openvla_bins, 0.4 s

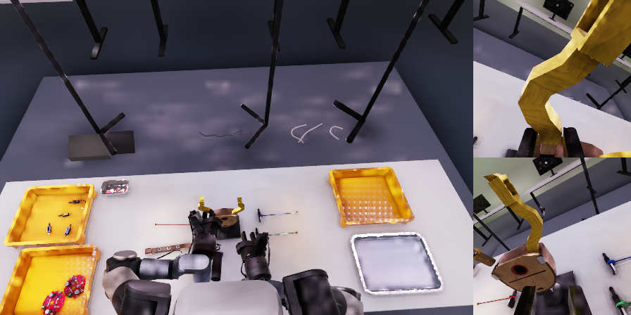R 45 313 1142, -20 -65 73, 89 19 41, 27. L -117 230 1163, 2 -67 74, 89 -32 -32, 19. Camera 1317, -1 -57 -82

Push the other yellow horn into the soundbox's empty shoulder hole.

128 128 128 128 128 128 147 129 130 131 129 130 127 0
